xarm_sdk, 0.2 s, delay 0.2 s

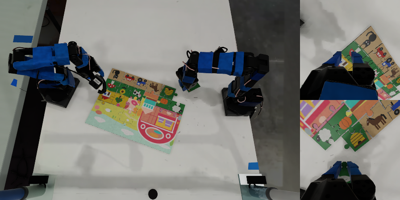R 34 -114 65, 1 2 -100, 84 54 1, 10. L 48 181 57, 7 -19 -98, 56 -81 20, 17. Camera -262 -18 636, 37 2 -93, 8 -100 1
right.set_servo_cartesian([33.8, -114.0, 65.0, 179.2, -0.7, 122.5])
right.set_gripper_position(74)
left.set_servo_cartesian([48.3, 181.4, 57.2, 168.6, 2.9, 34.1])
left.set_gripper_position(130)

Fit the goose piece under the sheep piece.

right.set_servo_cartesian([-7.0, -97.5, 42.1, 179.4, -0.1, 154.5])
right.set_gripper_position(61)
left.set_servo_cartesian([48.6, 181.4, 57.2, 168.6, 2.9, 34.2])
left.set_gripper_position(129)
